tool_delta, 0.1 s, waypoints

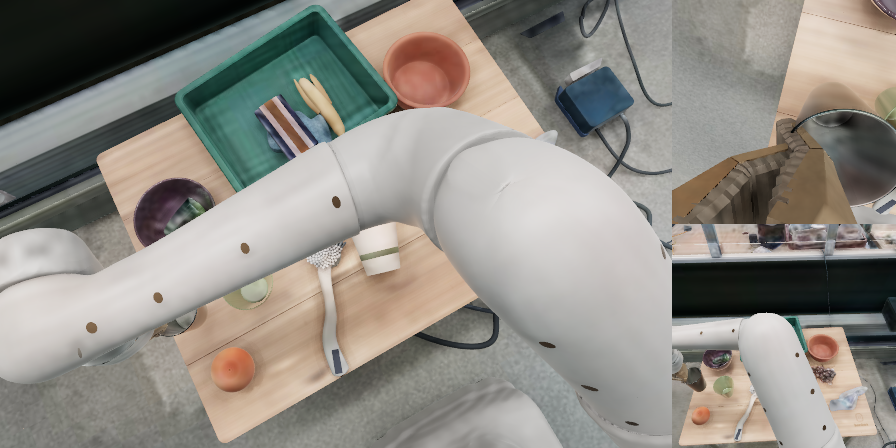R -260 696 26, -11 99 -10, 74 15 66, 3. Camera 860, 0 97 25, 100 0 0

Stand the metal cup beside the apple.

R504497566499499500497
